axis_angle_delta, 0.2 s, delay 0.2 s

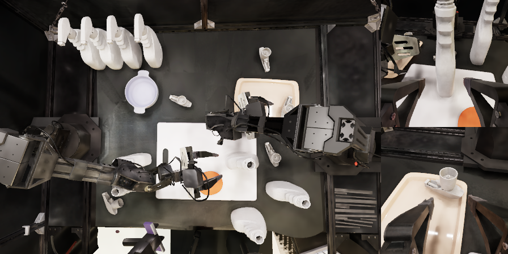R 106 -235 65, 18 -93 -32, -98 -21 4, 47. L -70 -50 121, 16 -90 -40, -98 -18 -1, 57. Camera 2 -16 856, 7 7 -100, 1 -100 -7

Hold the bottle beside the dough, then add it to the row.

right position: 0.1 -1.0 -0.4; rotation: -0.79 -0.56 -0.26 3.4; gripper: 4.8
left position: -0.1 -0.5 -0.6; rotation: -0.19 0.87 0.45 0.7; gripper: 5.8
